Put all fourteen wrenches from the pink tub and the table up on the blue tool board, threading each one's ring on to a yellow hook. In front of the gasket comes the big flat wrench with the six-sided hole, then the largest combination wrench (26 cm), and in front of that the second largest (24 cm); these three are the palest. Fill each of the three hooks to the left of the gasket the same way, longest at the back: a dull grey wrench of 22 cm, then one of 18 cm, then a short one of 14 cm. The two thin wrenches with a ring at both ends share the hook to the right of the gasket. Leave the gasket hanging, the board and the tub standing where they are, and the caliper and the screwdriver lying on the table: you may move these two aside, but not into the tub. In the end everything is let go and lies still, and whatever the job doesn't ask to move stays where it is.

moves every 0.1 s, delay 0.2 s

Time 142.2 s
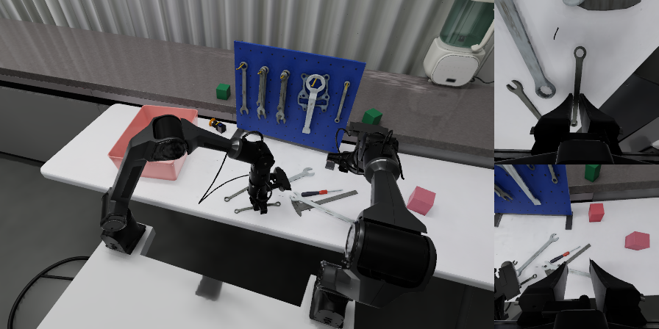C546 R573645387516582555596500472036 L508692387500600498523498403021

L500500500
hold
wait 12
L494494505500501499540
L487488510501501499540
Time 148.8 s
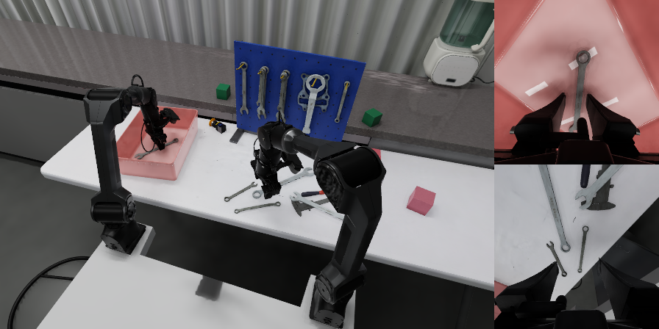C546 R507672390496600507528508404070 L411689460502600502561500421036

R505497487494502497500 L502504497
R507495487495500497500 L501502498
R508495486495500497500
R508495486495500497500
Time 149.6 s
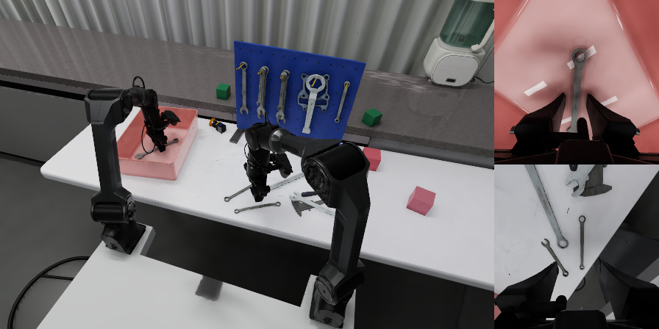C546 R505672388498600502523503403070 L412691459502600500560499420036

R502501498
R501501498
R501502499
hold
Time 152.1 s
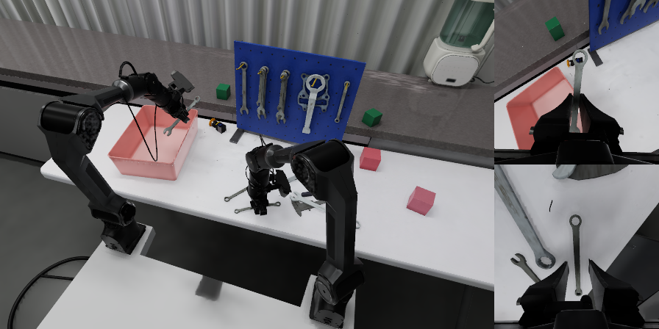C546 R506692386500600500522500402034 L451642453536570562571523433012

L569449513532481457490
L557453515529480463490
L548458516527480468490
L532465523521485479490
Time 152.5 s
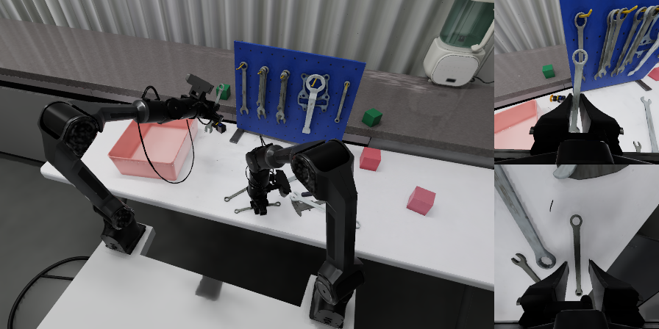C546 R506692386500600501522501402034 L477634452547533582585506448012

L521467531516490486490
L510465526513494492490
L502465519512495494490
L497465513512496495490
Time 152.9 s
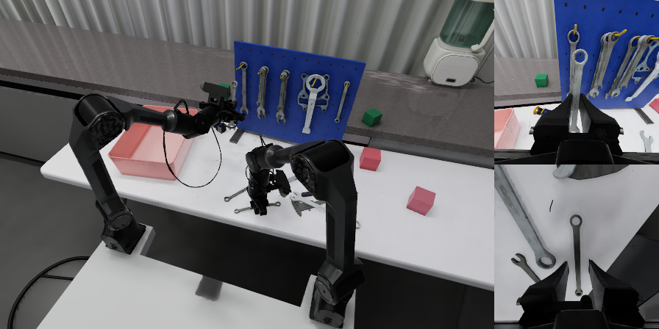C546 R506692386500600501522501402034 L488635457542521588590498457012

L496465512512496495490
L496465512512496495490
L496465511512496495490
L496470509511497496490
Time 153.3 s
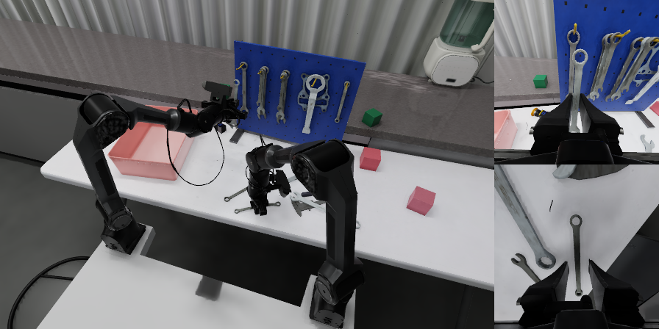C546 R506692386500600501522501402034 L488633458542519589591497458012

L497478506509498498490
L498486503506499499490
L499493501503499499490
L499497500
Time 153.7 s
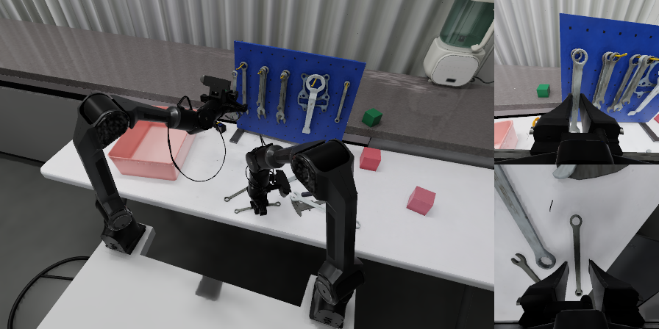C546 R506692386500600501522501402034 L487627461540510591592498460012

hold
hold
hold
R500500501499500500467 L504501505
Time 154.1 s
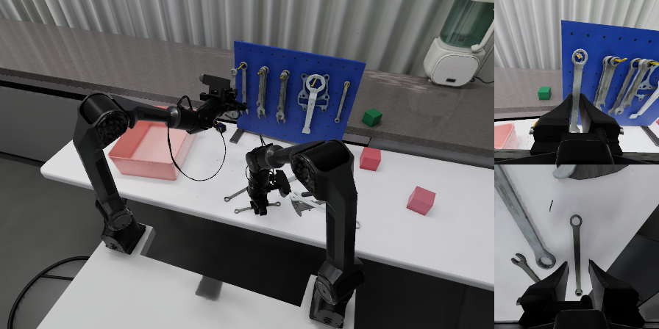C546 R506692386500600501522501402034 L487626461539509592592498461012

R500500501499500500467 L508502511
R499500500499500500482 L509502512
R499499500500499500493 L507504510
R499494499499499500493 L505504508500500500490
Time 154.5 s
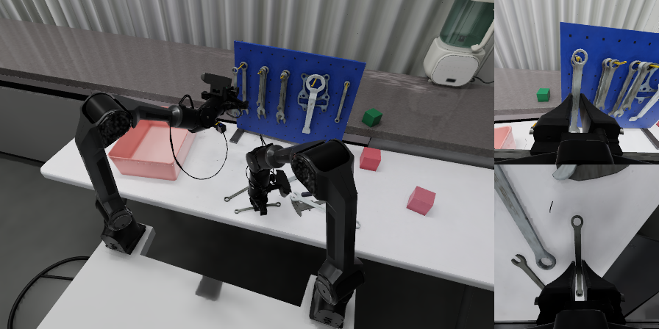C546 R507692386500600500521500402009 L489625463539508592592498461012

R499489498499499500493 L505505507
R499479502503497504493 L505505507
R498470507508495507493 L505504507499499501490
R502464509513492511493 L504503508
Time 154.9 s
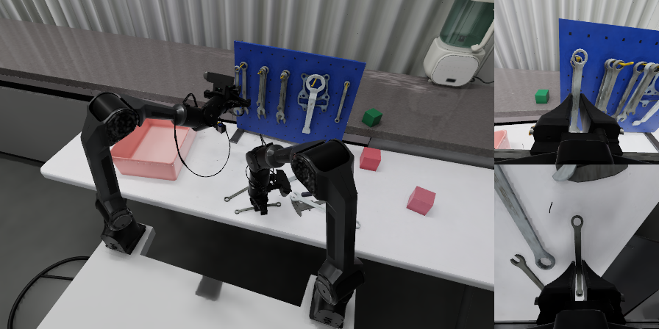C546 R507691386500600500523500403009 L490626466539508592592497461012

R506465508516490512493 L504504508
R517459514526486513493 L506504513500499500490
R526451520536483513493 L508503517500499499490
R537443527546481507493 L509505519
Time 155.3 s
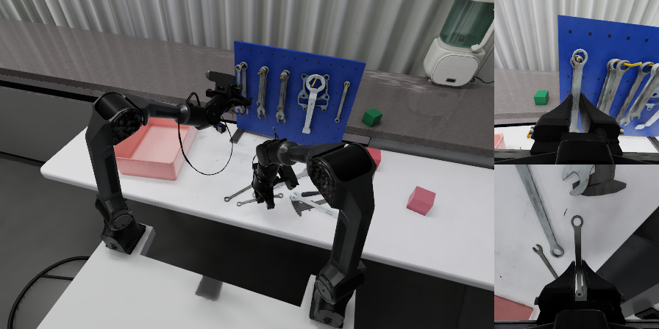C546 R510680387488598513532517407008 L491626469537507592593497463012

R544438532553482500493 L508507518500499500490
R549437537556485489493 L505506511
R553436540557489480493 L503503505
R556436543553494470493
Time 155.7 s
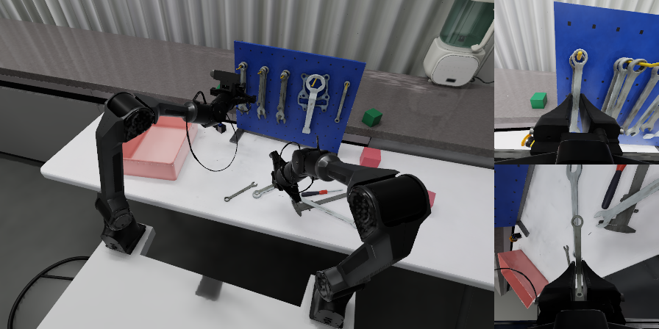C546 R525664394477582553548557433008 L493629475536507593593497465012

R552439542548496468493
R539449535536499472493 L501499499
R543448536533504467493 L502499499
R554443539533509460493 L501499499
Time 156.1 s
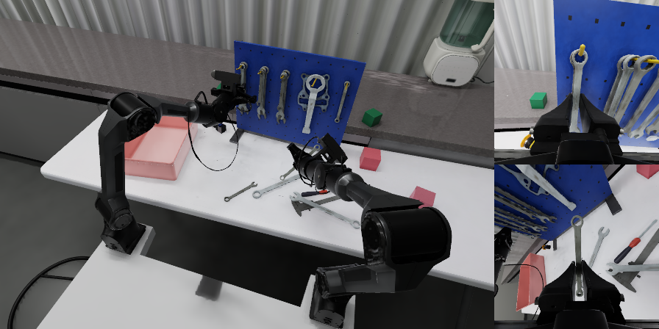C546 R540652404490556582571562467008 L493629475535506593594497465012

R563441544532513450493
R564441546528516445493
R553446546522515451493
R543452544518513458493
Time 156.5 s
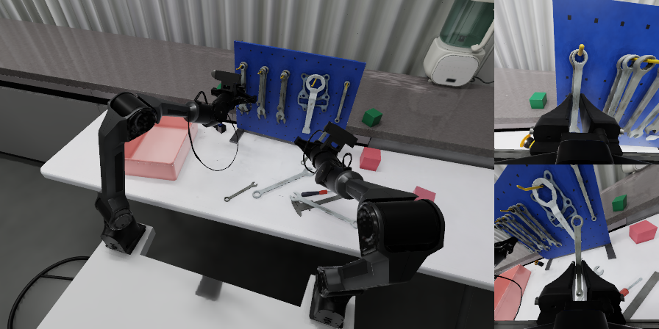C546 R555642415514533593592531476008 L494629475536507593593497464012

R533461538514510472493
R528466534513508484493
R520468522513506491493
R513468512513505494493
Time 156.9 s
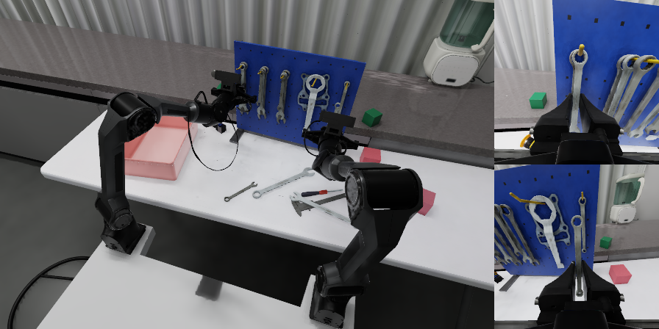C546 R566637428529521593595502470008 L494629475536507593593497464012

R508467506513504495493
R507466504513503495493
R507466504513503495493
R507467504513503495493
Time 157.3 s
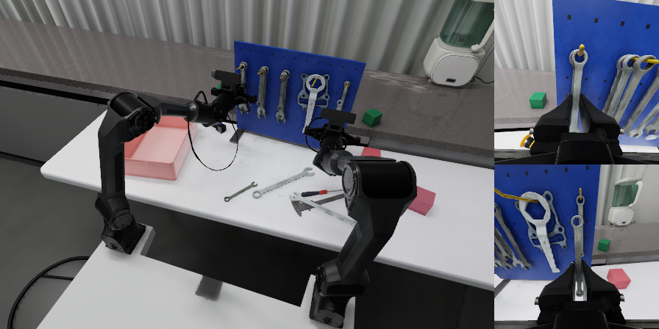C546 R567638430530520593595501469008 L494629475536507593593497464012

R507470503511503496493
R506477501509503497493
R504485500506502498493
R503491499504502499493
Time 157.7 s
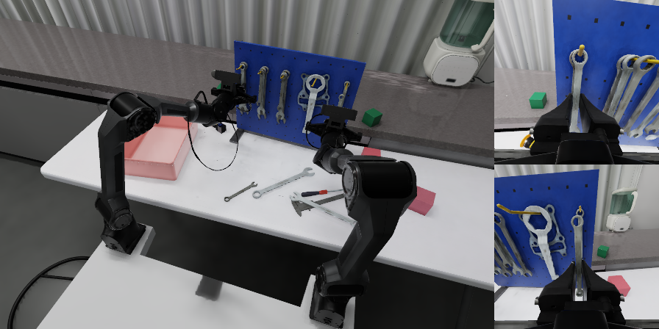C546 R568632431532512594595500468008 L494629475536507593593497464012

R501495499
R500497500
hold
hold
